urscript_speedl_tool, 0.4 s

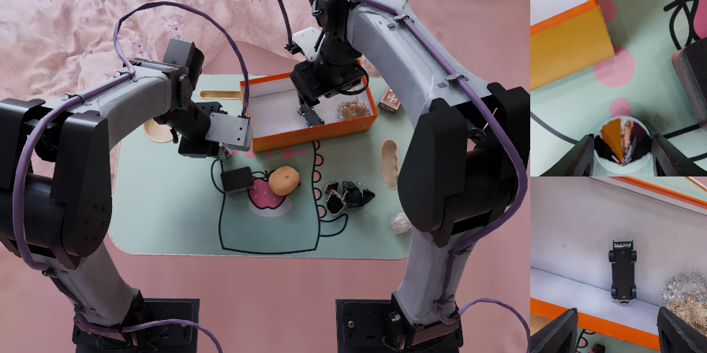R 95 610 348, -11 99 2, 87 9 49, 52. L -87 691 282, 38 92 -4, -17 2 -99, 37. Camera 714, 0 95 30, 100 0 0

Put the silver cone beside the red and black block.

speedl(in_tool([-0.001, 0.000, 0.001, 0.00, 0.01, 0.01]), a=5) # right
rq_move(107) # right
speedl(in_tool([-0.003, -0.002, 0.010, 0.00, 0.00, 0.00]), a=5) # left
rq_move(160) # left
